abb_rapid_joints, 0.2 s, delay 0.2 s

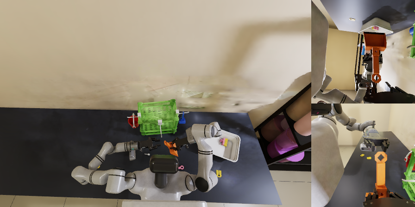R joints 114 70 97 -95 66 -95 17, 248 -78 301, -15 81 -56, 99 15 -4, 24. L joints -5 -73 111 113 28 48 88, 240 18 382, 15 -99 2, 98 14 -11, 29. Camera -126 14 1422, 54 2 -84, 3 -100 -1
T_ROB_R: MoveAbsJ [113.9,70.1,97.0,-95.1,66.2,-94.6,16.8], vmax, fine, tool0;
T_ROB_R: g_MoveTo 23.9;
T_ROB_L: MoveAbsJ [-4.9,-73.5,111.3,113.4,28.1,47.8,88.0], vmax, fine, tool0;
T_ROB_L: g_MoveTo 28.8;

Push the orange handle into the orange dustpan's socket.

T_ROB_R: MoveAbsJ [107.0,71.2,105.2,-92.6,64.5,-88.4,2.0], vmax, fine, tool0;
T_ROB_R: g_MoveTo 0.4;
T_ROB_L: g_MoveTo 28.5;
